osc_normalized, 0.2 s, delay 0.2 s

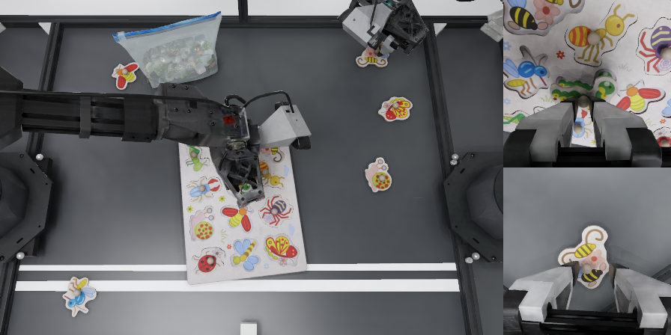R 342 -265 29, -3 2 -100, 73 69 -1, 31. L 56 24 45, -3 5 -100, -92 -40 1, 11. Camera -130 -13 704, 29 1 -96, 0 -100 -1

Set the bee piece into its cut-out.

[0.000, 0.003, 0.000, 0.000, 0.000, 0.000, -0.11, -0.002, 0.002, 0.002, 0.000, 0.000, 0.000, 1.00]
